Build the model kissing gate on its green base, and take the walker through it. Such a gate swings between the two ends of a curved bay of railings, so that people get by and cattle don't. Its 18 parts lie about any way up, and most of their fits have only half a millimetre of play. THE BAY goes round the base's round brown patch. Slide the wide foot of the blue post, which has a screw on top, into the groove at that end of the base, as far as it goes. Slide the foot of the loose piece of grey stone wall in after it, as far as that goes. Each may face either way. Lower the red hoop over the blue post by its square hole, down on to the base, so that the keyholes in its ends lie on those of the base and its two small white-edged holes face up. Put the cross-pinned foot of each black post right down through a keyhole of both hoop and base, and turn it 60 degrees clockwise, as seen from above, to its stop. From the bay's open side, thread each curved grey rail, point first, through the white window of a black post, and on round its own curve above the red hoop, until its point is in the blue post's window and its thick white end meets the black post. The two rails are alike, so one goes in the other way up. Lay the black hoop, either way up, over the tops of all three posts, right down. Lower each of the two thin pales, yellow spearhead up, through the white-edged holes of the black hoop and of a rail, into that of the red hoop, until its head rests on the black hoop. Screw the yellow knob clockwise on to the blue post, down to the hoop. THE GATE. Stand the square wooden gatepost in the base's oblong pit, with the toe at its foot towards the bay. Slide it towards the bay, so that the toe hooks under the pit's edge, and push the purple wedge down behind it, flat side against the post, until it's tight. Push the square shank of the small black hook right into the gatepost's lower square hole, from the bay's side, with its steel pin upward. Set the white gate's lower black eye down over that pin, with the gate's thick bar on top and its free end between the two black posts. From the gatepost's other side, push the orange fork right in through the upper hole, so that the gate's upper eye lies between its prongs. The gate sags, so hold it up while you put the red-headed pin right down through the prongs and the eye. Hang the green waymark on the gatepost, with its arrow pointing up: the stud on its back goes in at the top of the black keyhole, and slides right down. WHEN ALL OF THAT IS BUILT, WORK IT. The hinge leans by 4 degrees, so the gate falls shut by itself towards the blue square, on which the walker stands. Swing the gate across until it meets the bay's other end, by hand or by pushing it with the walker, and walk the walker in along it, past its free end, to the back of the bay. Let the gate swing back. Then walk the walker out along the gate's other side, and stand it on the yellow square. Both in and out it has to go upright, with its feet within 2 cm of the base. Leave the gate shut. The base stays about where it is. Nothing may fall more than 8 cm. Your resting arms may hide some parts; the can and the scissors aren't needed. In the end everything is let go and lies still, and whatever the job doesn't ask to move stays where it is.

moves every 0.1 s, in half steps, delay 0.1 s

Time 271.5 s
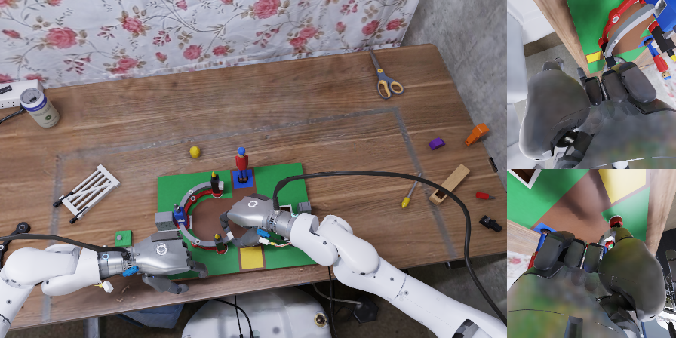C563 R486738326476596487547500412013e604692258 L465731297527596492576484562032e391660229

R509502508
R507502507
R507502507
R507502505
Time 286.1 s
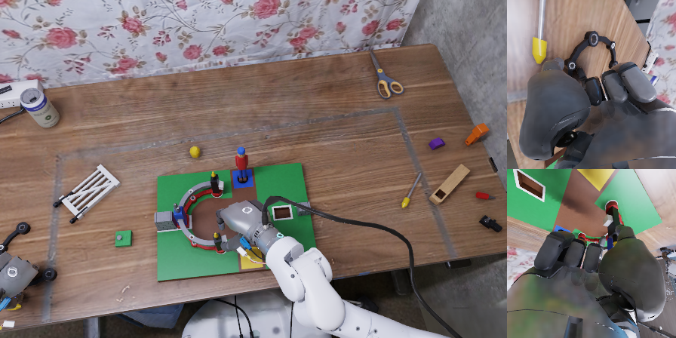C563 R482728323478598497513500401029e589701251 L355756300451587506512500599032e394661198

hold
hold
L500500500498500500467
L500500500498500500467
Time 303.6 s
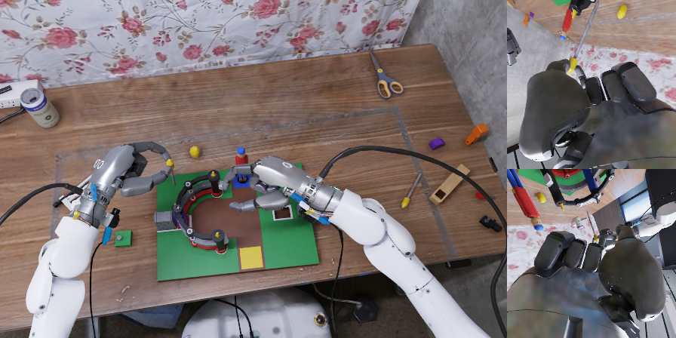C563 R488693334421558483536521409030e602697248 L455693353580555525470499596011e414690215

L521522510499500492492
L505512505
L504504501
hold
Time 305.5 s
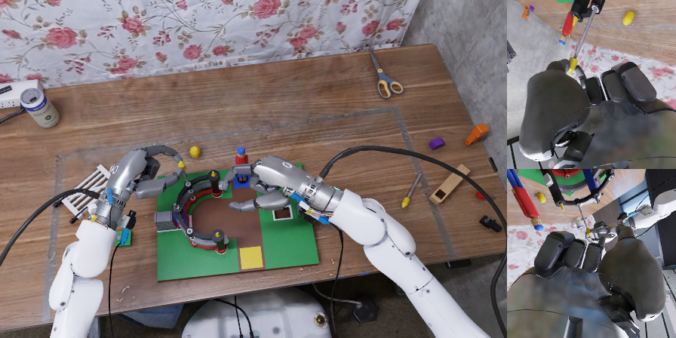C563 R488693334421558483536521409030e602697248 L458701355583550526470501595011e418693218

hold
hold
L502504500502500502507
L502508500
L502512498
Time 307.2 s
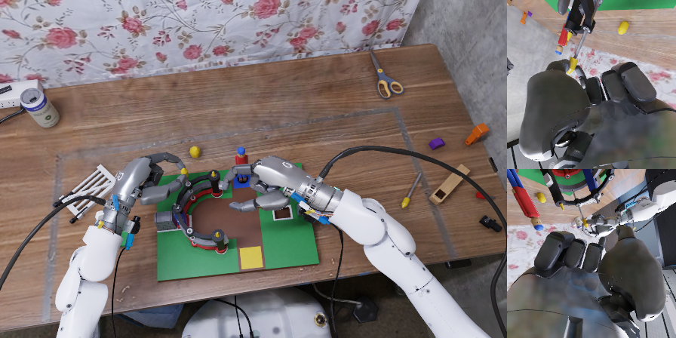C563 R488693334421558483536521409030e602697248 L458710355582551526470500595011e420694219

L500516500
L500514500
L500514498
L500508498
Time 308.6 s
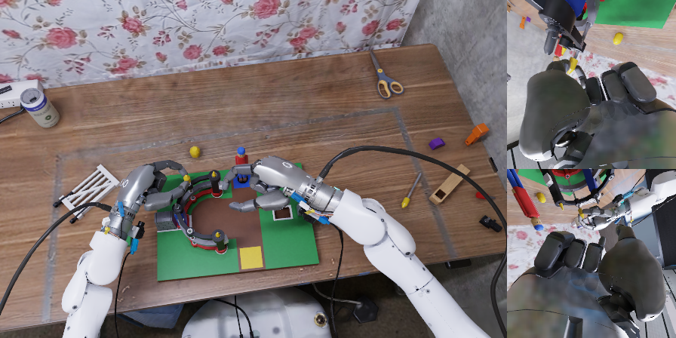C563 R488693334421558483536521409030e602697248 L459719355582551526470500595011e422695221

L500520500
L500510500
L500506500
L500506500
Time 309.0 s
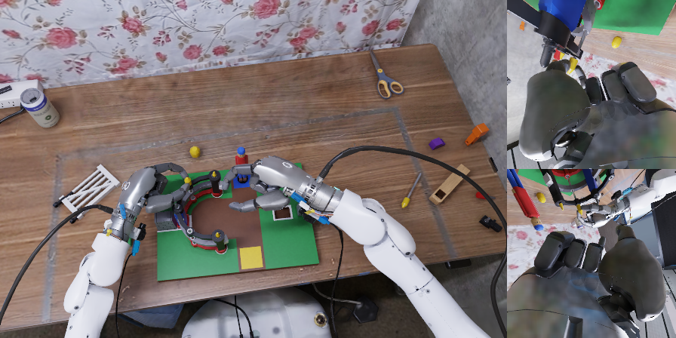C563 R488693334421558483536521409030e602697248 L459722355582551526470500595011e422695222

L500504500
hold
hold
hold
L500500500500500500522
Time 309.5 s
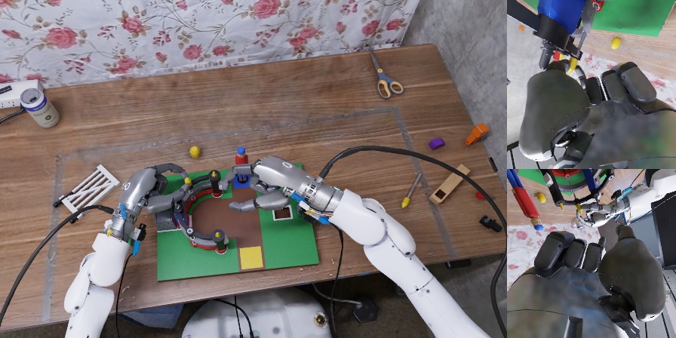C563 R488693334421558483536521409030e602697248 L459723355582551526470500595011e422695222

L500500500500500500522
L500500500500500500511
hold
hold
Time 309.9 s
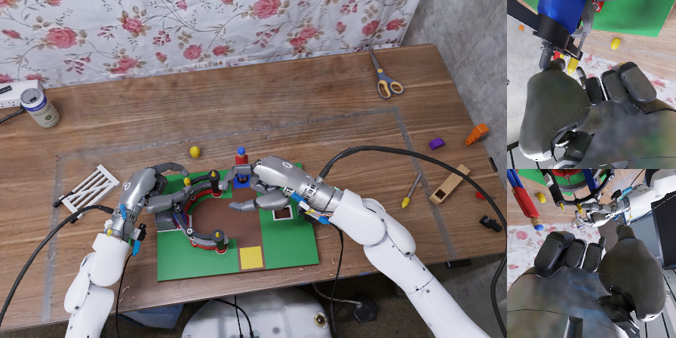C563 R488693334421558483536521409030e602697248 L459723356582551526470500595027e422695222

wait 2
L492496497
L487490496
L479486494
L473484493
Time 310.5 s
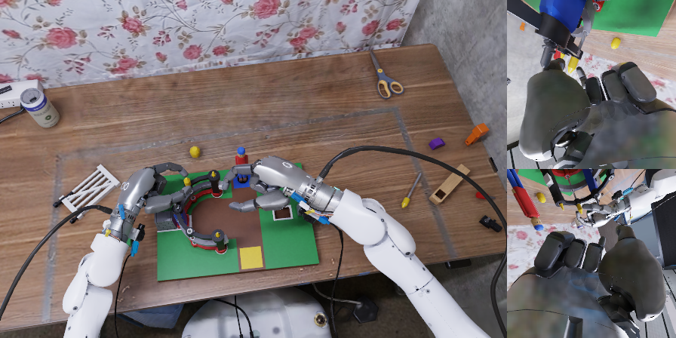C563 R488693334421558483536521409030e602697248 L458722355582551526470500595027e422695222

L467482490
L464478488
L469482491
L479488494
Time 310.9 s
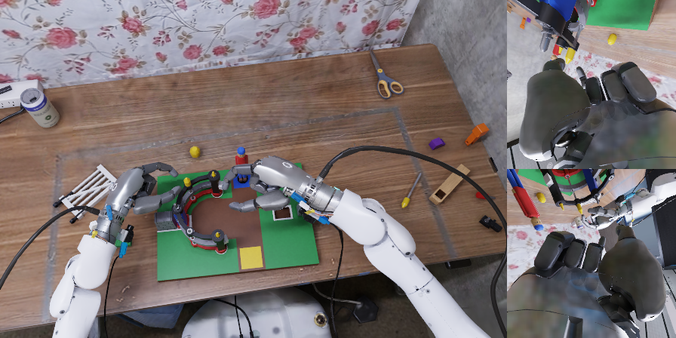C563 R488693334421558483536521409030e602697248 L452718353582551526470500595028e419694220

L490494498
L494496499
L496498499
L496498499
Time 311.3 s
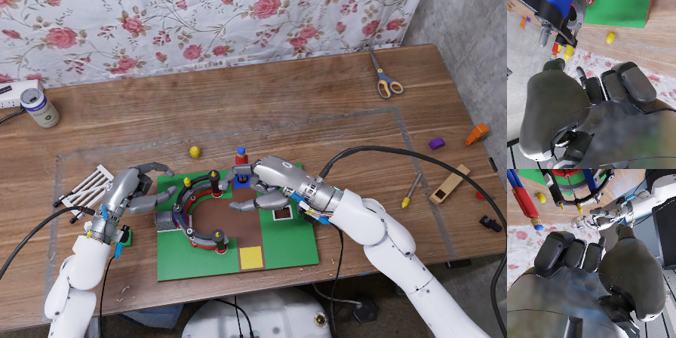C563 R488693334421558483536521409030e602697248 L450718353582551526470500595028e418693219

L496498499
L496498499
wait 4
R512494500503498494500
R522490502506498489500
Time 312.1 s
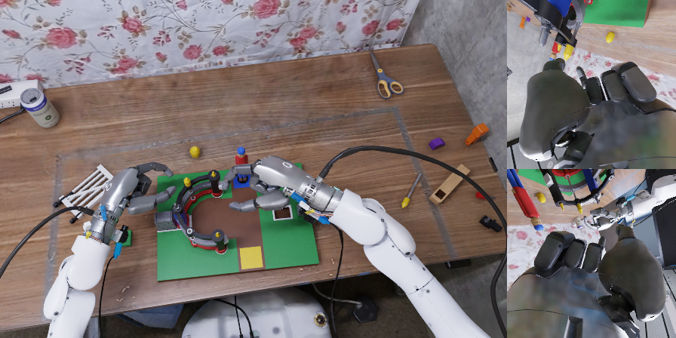C563 R488693333421559482536521409030e603696248 L450717353582551526470500595028e418693219

R558502508516496478500
R586518508521494469500
R611538515527494460500
R621550514530492456500
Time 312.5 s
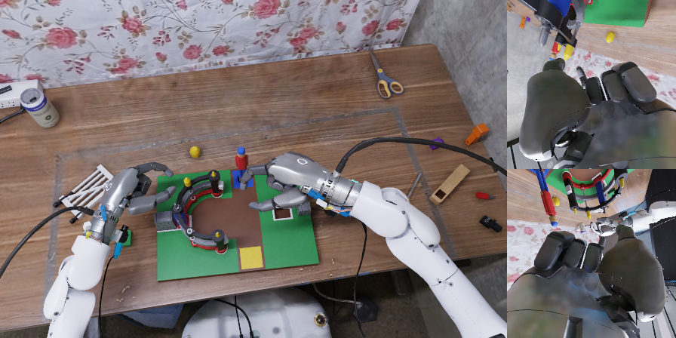C563 R500694334433573487544525413030e611690249 L450717353582551526470500595028e418693219

R627556515528494454500
R629558516528494456500
R628558513527492458500
R627560515525494458500
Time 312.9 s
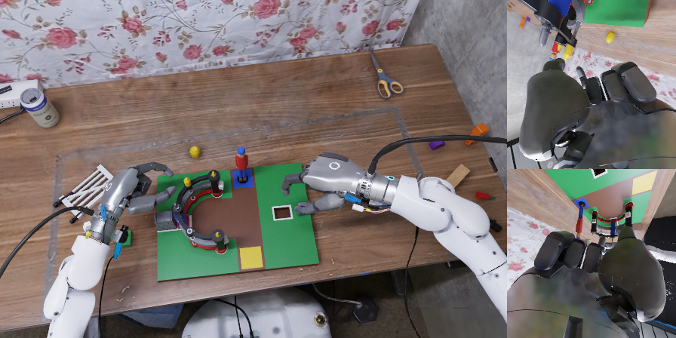C563 R525706336460592502557526422030e623679248 L450717353582551526470500595028e418693219

R625560515525494458500
R624558513525494458500
R624558513525494460500e525466474
R622558510527492460500e519474471
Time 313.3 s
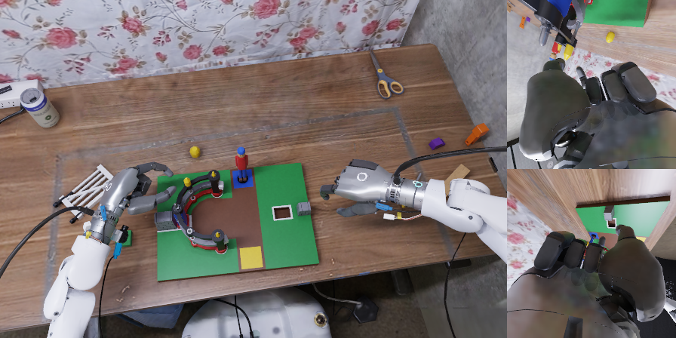C563 R550719339489598519569521430030e629672245 L450717353582551526470500595028e418693219

R622560508525492458500
R620558508525494460500
R616556511525494462500
R610556510524494464500
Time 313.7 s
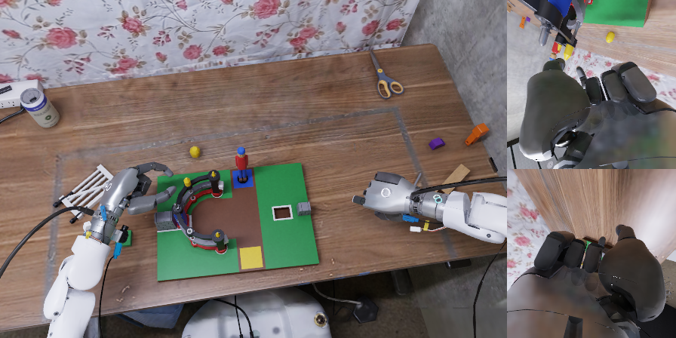C563 R575732342517591538578512438030e632669239 L450717353582551526470500595028e418693219

R592550509521494469500
R578546507517494472500
R560538508514496480500
R547534508511498486500
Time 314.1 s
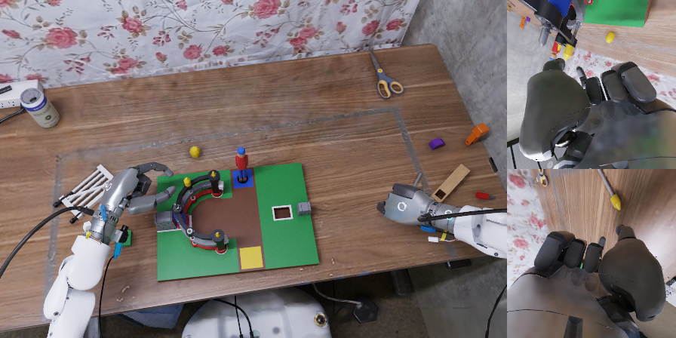C563 R594742345534578553582503443030e632669233 L450717353582551526470500595028e418693219

R530528505506498491500
R516524501
R506512501
R504504501
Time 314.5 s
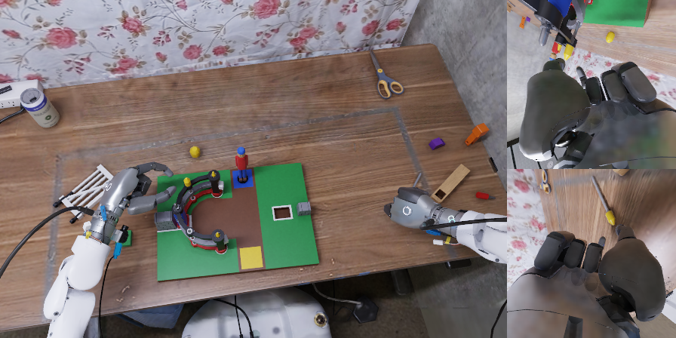C563 R600746346537574556583501444030e632669231 L450717353582551526470500595028e418693219

hold
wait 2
R501498506494500501500
R504498513489500506500
R509496522480500513500
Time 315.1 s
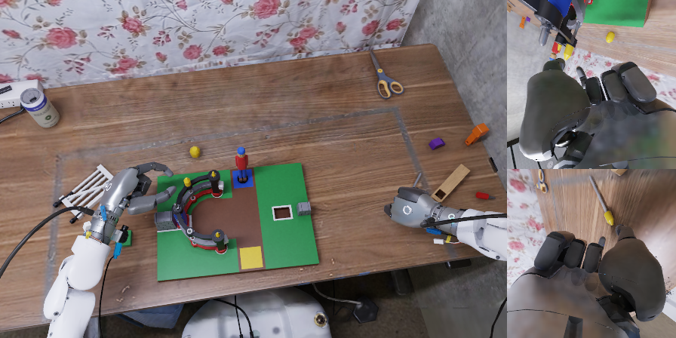C563 R600747346536576553583500444030e632668235 L450717353582551526470500595028e418693219

R511500520470502519500
R514506525477502514500
R514514525484502510500
R510528516491500505500
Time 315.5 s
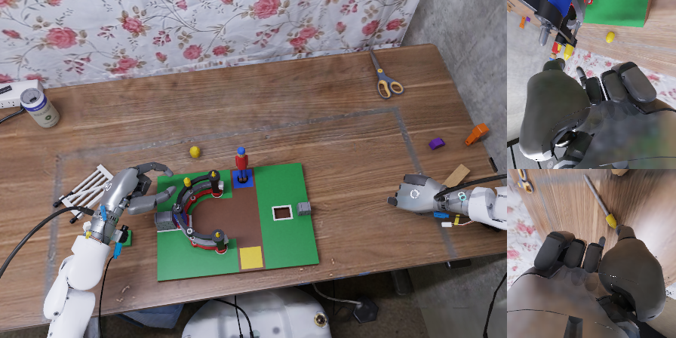C563 R602747350528587540583500444030e632665248 L450717353582551526470500595028e418693219

R511532518
R508530513
R504526511
R503520507
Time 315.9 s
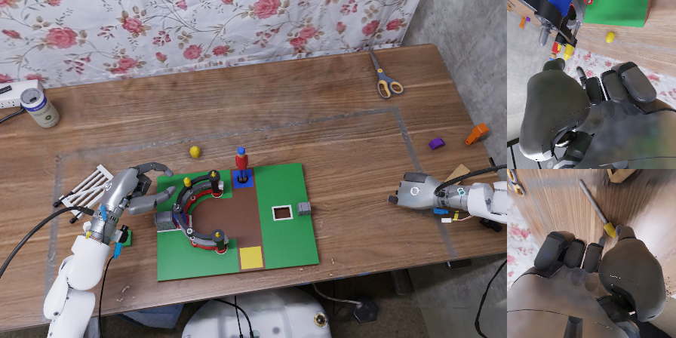C563 R604753353527589538583499444030e630666254 L450717353582551526470500595028e418693219

R501518504
R499510504
R498504502
R498504500
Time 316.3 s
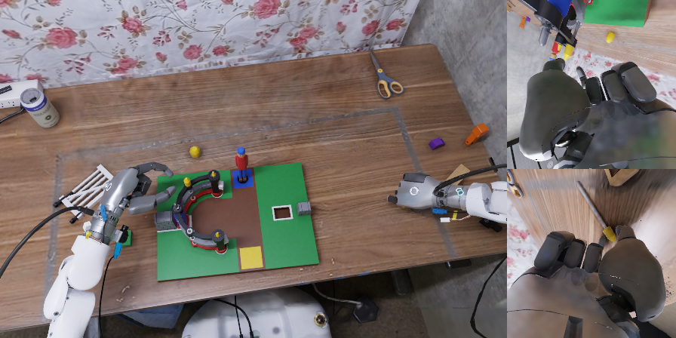C563 R605755354527589538583499444030e629667256 L450717353582551526470500595028e418693219

R498504498
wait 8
R498504498
R498504498500500500468
R498504498500500500468
R500502498500500500491
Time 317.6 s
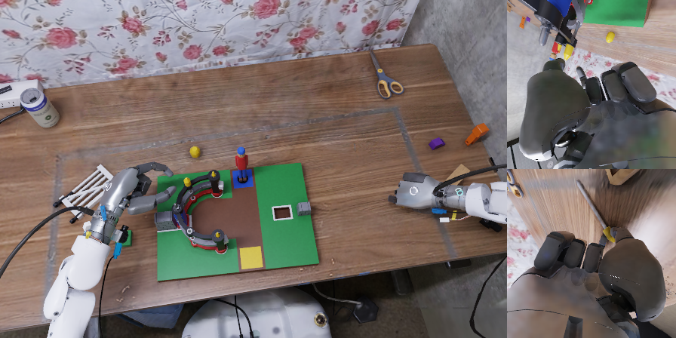C563 R604755355527589538583500444012e629667256 L450717353582551526470500595028e418693219

R500502498500500500491
R501502496498500500491
hold
hold
hold
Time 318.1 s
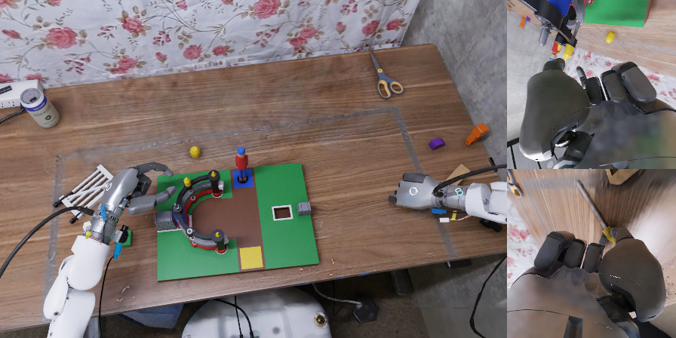C563 R604755354527589538583499444012e629667256 L450717353582551526470500595028e418693219

hold
R500488500 L499484496
R500474500 L499470492500502500500
R496456501502500502491 L495442469504510503500
R490440509505502505491 L491424448503516505500
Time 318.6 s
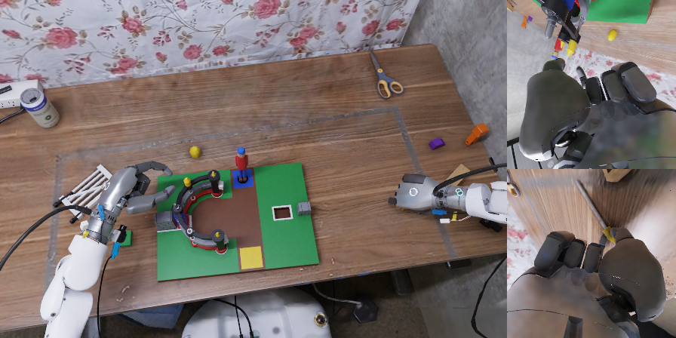C563 R604754353526590536583499444012e630667255 L450713351583551524472500596028e416691217

R457430503508504515491 L484412426507522509500
R428426494508506524491 L484410412508526512500
R401426485507510532491 L483414408508528513500
R389428483504512535491 L483418408507530517500
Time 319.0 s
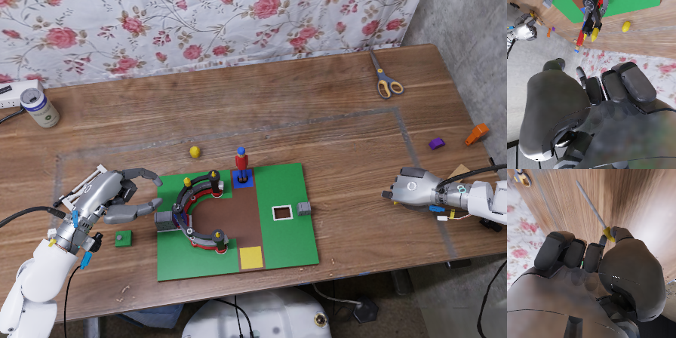C563 R595743352518591538580508441012e631666251 L448698337583554514486496599028e408685210

R383430482502510537491e493524458 L483430418507530517500
R383432482498510536491e492524464 L485438431507528517500
R380438480494510536491 L487454447506522515500
R376438479492510535491 L489464460506518513500
